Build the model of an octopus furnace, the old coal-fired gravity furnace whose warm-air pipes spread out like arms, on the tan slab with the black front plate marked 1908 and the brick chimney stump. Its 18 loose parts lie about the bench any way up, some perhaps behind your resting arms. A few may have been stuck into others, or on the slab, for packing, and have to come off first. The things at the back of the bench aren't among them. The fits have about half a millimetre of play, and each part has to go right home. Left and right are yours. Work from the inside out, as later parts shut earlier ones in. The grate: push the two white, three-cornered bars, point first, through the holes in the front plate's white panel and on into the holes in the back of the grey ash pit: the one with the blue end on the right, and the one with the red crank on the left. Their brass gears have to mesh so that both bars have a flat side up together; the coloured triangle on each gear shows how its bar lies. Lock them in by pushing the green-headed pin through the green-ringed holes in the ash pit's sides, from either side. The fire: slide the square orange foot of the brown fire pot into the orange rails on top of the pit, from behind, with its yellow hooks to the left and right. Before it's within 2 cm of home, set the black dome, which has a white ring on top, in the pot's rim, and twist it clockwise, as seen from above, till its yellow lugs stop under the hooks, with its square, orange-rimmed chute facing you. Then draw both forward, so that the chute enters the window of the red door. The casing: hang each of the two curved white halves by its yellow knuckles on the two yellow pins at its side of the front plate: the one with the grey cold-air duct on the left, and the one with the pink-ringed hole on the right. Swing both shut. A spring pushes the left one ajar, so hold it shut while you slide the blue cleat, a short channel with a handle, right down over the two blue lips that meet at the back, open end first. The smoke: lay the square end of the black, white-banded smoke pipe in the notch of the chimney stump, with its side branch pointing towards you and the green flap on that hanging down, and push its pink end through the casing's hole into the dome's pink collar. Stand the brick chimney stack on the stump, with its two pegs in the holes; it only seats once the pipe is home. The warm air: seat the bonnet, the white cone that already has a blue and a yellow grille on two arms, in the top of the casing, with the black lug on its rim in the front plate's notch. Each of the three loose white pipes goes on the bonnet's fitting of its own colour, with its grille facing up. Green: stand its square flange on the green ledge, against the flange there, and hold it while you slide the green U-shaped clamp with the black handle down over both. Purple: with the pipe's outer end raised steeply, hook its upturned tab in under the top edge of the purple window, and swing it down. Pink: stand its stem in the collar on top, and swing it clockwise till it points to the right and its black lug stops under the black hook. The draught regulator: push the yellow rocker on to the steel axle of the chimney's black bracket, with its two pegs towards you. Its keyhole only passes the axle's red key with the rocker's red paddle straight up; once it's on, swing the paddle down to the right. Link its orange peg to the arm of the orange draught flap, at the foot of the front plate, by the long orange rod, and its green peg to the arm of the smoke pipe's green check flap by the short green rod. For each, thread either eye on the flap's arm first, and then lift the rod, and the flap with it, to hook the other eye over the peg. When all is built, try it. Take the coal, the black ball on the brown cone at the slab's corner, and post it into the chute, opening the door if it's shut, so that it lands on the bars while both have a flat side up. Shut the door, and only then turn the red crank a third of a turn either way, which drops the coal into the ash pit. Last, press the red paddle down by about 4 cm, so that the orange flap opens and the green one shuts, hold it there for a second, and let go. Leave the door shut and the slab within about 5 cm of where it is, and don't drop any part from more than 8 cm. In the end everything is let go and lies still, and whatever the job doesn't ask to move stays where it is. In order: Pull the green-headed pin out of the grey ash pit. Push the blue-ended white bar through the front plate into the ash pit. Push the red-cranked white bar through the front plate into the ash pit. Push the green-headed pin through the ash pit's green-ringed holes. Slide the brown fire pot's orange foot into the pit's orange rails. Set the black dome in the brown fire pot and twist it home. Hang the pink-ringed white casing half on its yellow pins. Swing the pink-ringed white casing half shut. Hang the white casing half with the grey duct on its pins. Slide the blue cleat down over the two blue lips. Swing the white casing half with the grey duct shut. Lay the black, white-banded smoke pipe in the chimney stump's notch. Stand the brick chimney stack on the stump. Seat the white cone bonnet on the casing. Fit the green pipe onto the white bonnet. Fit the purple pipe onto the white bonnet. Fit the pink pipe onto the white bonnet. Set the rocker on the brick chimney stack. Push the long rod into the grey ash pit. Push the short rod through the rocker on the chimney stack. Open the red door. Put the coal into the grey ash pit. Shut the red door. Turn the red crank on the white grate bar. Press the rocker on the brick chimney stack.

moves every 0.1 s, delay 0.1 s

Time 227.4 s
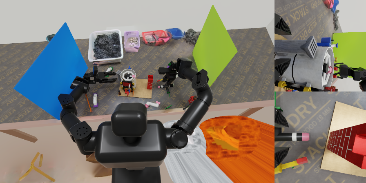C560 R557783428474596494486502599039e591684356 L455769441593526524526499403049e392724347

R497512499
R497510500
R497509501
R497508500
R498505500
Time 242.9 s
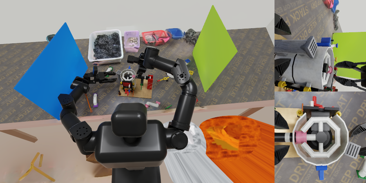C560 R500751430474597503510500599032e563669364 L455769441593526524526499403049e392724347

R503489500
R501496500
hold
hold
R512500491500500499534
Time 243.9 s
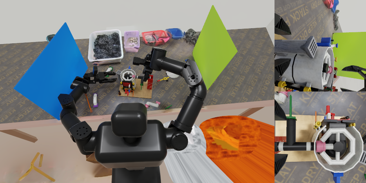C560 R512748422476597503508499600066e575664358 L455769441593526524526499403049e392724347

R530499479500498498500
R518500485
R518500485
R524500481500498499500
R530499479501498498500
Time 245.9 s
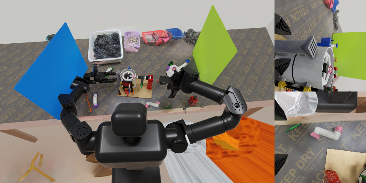C560 R559750387484599500496499600066e615672320 L455769441593526524526499403049e392724347

R533512495
R520507496
R520507500500499500500
R528509502500497498500
R533514502500498499500
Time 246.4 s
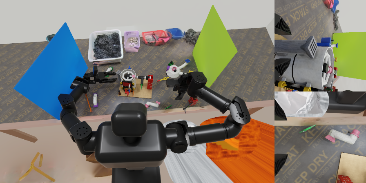C560 R572754386487599500492499600066e621684312 L455769441593526524526499403049e392724347

R521508502
R521508501500500500500
R529509503500498498500
R534513502500498499500
R522508502
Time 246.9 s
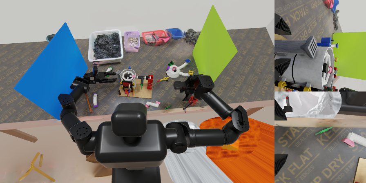C560 R586760386489599499488499599066e623696306 L455769441593526524526499403049e392724347

R521508502500500500500
R529510503500498498500
R533512502500499498500
R523508501
R518506501500499500500
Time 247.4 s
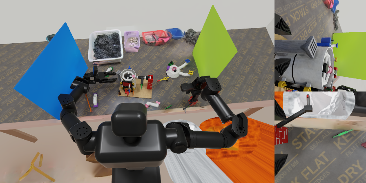C560 R601766386491600499485500599066e623703302 L455769441593526524526499403049e392724347

R518506502
R518506502500500499500
R514505501
R511504501501499499500
R509503501
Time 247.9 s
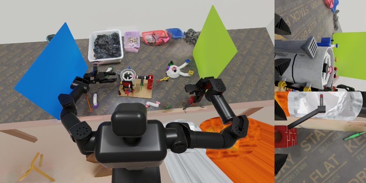C560 R607768386492600499483500599066e623704301 L455769441593526524526499403049e392724347

R507502501e501493501
R507501502e501491501
R507501501
R506502501
R505502501500499500500
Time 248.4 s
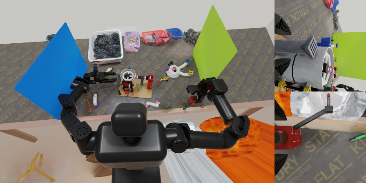C560 R611770386493600499483500598066e624703301 L455769441593526524526499403049e392724347

R503501501
hold
hold
hold
R500509501
R499517501
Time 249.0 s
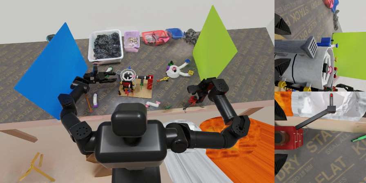C560 R612770387493600499482499598066e624702302 L455769441593526524526499403049e392724347

R500519498
R500514498
R500511499
R499509500
R500508500
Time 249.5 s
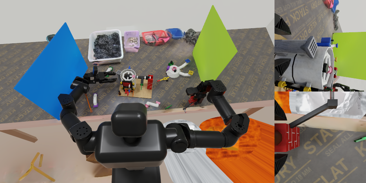C560 R612778387493600499482499598066e624701303 L455769441593526524526499403049e392724347

R500507499
R500506499
R500506500
R500506500
R500506500
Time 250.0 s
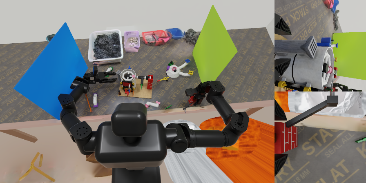C560 R611781387493600499481499598066e624700304 L455769441593526524526499403049e392724347

R500503500
hold
hold
hold
R500500500500500499460
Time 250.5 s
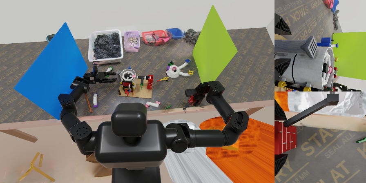C560 R611782387493600499481499598066e623699304 L455769441593526524526499403049e392724347

R500500500500500499460
R500500500500500500460
R500500500500500500460
R500500500500500500460
R500500500500500500460
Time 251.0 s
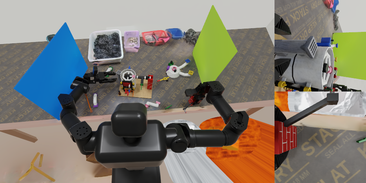C560 R611782387493600499482500598048e623699304 L455769441593526524526499403049e392724347

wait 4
R495480502
R489460504500501500490
R477460516503502500490
R470473520503503500490
R468482516
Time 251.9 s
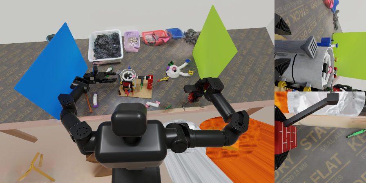C560 R606772389493600498485501599048e623697305 L455769441593526524526499403049e392724347

R470484514501502500490
R470485514501502500490
R469484515500502499490
R468483516501502499490
R468483516501502500490
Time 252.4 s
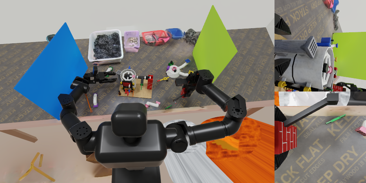C560 R590764396493600499490501599048e619682317 L455769441593526524526499403049e392724347

R469484515501502500490
R469483516501502499490
R468483515501502500490
R468483516501502500490
R469483517501502500490
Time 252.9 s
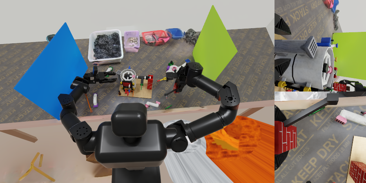C560 R574757403493600498495501600048e612672329 L455769441593526524526499403049e392724347

R469482517502502500490
R469482517502503500490
R469483517501503500490
R468483517501502500490
R469483517501502500490
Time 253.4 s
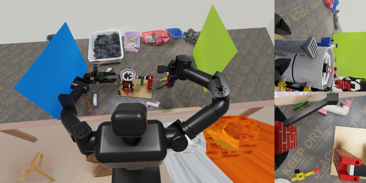C560 R559750411494600499500501600048e601665339 L455769441593526524526499403049e392724347

R468482517501503500490
R468482517502503501490
R468482517502502501490
R469483517501503500490
R468482516501503500490
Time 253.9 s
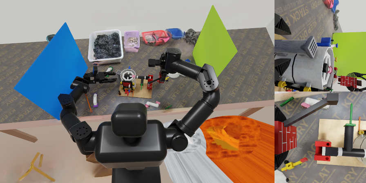C560 R544743418494600499505501600048e589661349 L455769441593526524526499403049e392724347

R468482516501503501490
R471484515501503501490
R475488513
R479490511501502500490
R483492509
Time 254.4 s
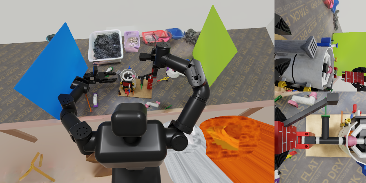C560 R530737425494600500509501600048e576660355 L455769441593526524526499403049e392724347

R487493507
R493498504
R497503503
R498504502
R498503502
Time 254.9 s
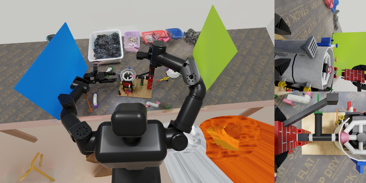C560 R526738427494600500510501599048e571660357 L455769441593526524526499403049e392724347

R498503502
R498503501
R498503501
R498501501
R499498501
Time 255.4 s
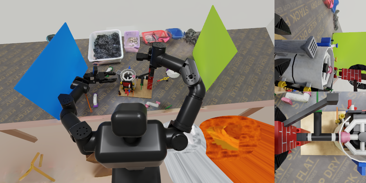C560 R526741427494600500510501599048e571662358 L455769441593526524526499403049e392724347

R499497502
R499496502
R499496502
R499496502
R499497501
R499498501
hold
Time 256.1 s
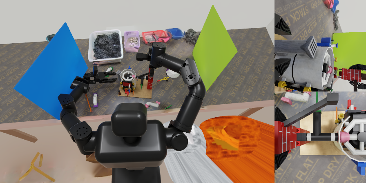C560 R526741427494600500510500599048e571662358 L455769441593526524526499403049e392724347

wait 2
R500502500501502501490
R501504500
R501504499
R500505499
R500505499
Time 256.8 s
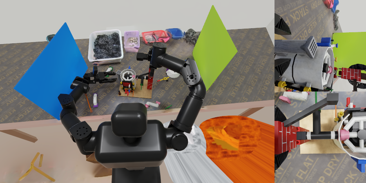C560 R526741428493600502512499599048e572662358 L455769441593526524526499403049e392724347

R500506499
R500506499
R499506498
R499505498
R500505498
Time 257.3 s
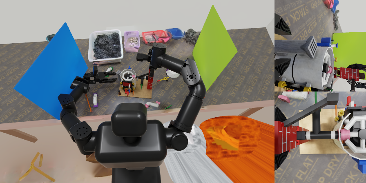C560 R526743428493600502512499599048e572663358 L455769441593526524526499403049e392724347

R500505499
R500507499
R501509500
R500500500
R500500500
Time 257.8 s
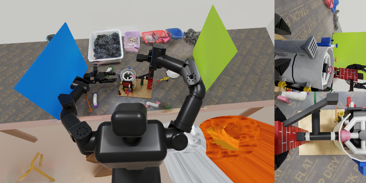C560 R525744427493600501512500599048e572663359 L455769441593526524526499403049e392724347

hold
hold
hold
R500502500
R500503500
R500504500
R500505500
R500506500
R500500500
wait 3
R500502500
R501503499
R501504499
R501505499
R501504499
R501504499
R501505499
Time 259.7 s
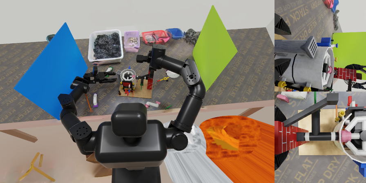C560 R525746427493600502511499599048e572664359 L455769441593526524526499403049e392724347

R501506500
R501504499
R501503499
R501505500
R501505500
R501505499
R500500500
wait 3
R500501500500500500516
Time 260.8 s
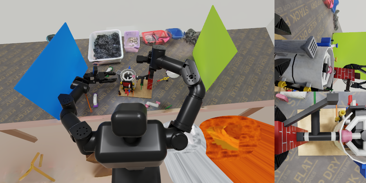C560 R525747427493600502512499599048e572665359 L455769441593526524526499403049e392724347

R500501500500500500516
R500501500500500500514
R500501498500500500507
hold
hold
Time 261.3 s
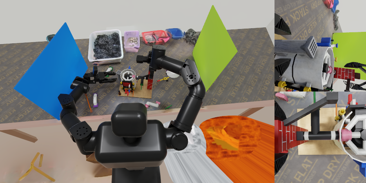C560 R525747428493600502511498599062e572665359 L455769441593526524526499403049e392724347

hold
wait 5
R500493500
R501486500
R502483501
R502483502
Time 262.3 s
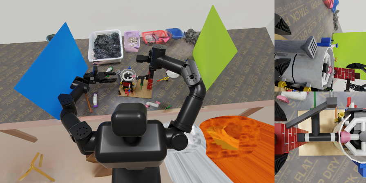C560 R525744427493600502511499599063e573663358 L455769441593526524526499403050e392724347

R502483502
R502483501
R514481499503506503493
R525479498505513506493
R530478497506516508495
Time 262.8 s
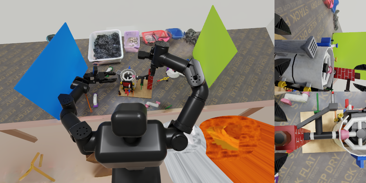C560 R529735426490599505518497598060e576660355 L455769441593526524526499403050e392724347

R527478495506515508500
R529477495505516508500
R528477496506516508500
R528478497506516508500
R528479496506515508500
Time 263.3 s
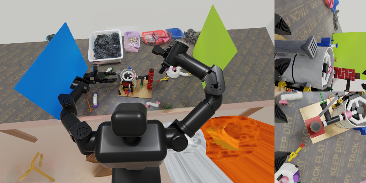C560 R546723424479595522550491586057e595661343 L455769441593526524526499403050e392724347

R528486501506515507500
R528493506506516508500
R523509513505513507500
R521520518504511506500e511513496
R516525517502509505500e506510498
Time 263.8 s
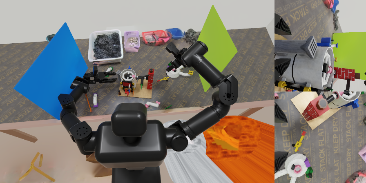C560 R558722427476590537570490571057e604667337 L455769441593526524526499403050e392724347

R518526518502510504500
R515527520502509504500
R515530520502508504500
R510519512501505502500
R511520511501506502500
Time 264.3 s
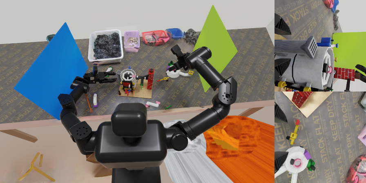C560 R566734436475586545580492560057e607673337 L455769441593526524526499403050e392724347

R512523518502507504500
R516531519502508504500
R511521512501506502500
R510520511501506502500
R512522518502507504500
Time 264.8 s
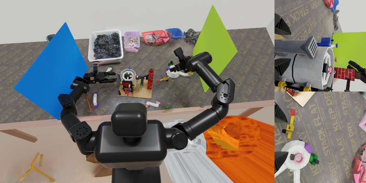C560 R571744444477583551586494550057e608679338 L455769441593526524526499403050e392724347

R515530519502508504500
R511521512501506502500
R509521511501505502500
R511523518502507503500
R514529518502508503500
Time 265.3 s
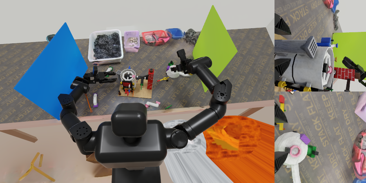C560 R577754452478579557592497539057e608684340 L455769441593526524526499403050e392724347

R510521512501505502500
R508517509501504502500
R506515511501504502500
R507515509501504502500
R506512508501503501500
